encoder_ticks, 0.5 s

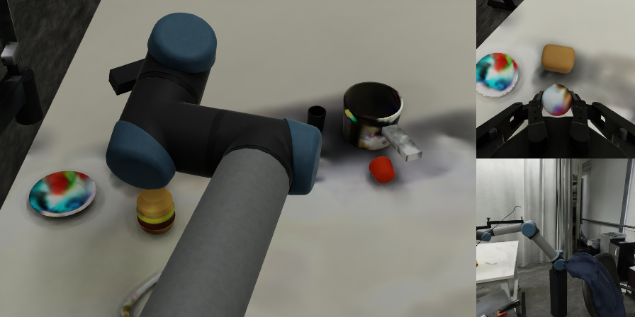R joints -123 -52 60 -113 -74 -46, 785 -270 854, 36 10 -93, 25 -97 -1, 41. Camera 15 -147 1561, 71 -23 -67, -31 -95 0
646,1455,2734,765,1211,1529,41

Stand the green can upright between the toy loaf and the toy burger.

657,1444,2773,728,1208,1540,1
